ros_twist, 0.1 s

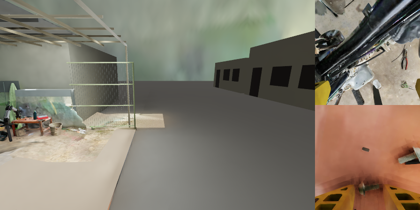R 303 -616 14, 13 -11 -99, -64 -77 0, 31. L 273 359 305, 43 0 -90, 3 -100 1, 94. Camera -4521 732 1173, 48 -85 -22, -87 -49 0

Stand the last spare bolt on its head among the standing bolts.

right_twist: {linear: {x: 0.016, y: -0.011, z: 0.130}, angular: {x: -0.18, y: -0.17, z: -0.12}}
right_gripper: {position: 0.035}
left_twist: {linear: {x: 0.000, y: 0.000, z: 0.000}, angular: {x: 0.00, y: 0.00, z: 0.00}}
left_gripper: {position: 0.094}
